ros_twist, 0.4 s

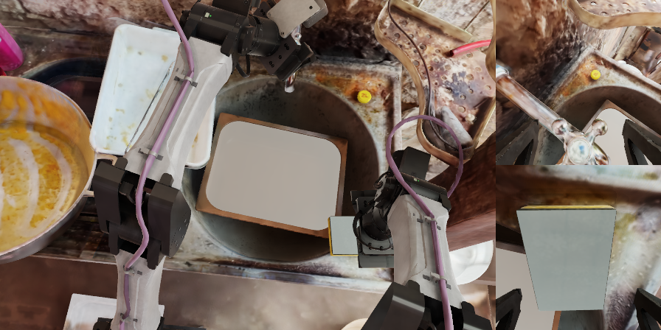R 240 -231 59, -3 1 -100, -99 -10 3, 89. L 524 -63 251, 42 -63 -65, -83 -56 2, 67. Camera 76 -10 851, 34 2 -94, 10 -100 1

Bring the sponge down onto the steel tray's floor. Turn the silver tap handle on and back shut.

right_twist: {linear: {x: -0.001, y: -0.002, z: -0.076}, angular: {x: 0.00, y: 0.00, z: 0.00}}
right_gripper: {position: 0.090}
left_twist: {linear: {x: -0.003, y: 0.001, z: 0.003}, angular: {x: -0.01, y: 0.00, z: -0.04}}
left_gripper: {position: 0.066}
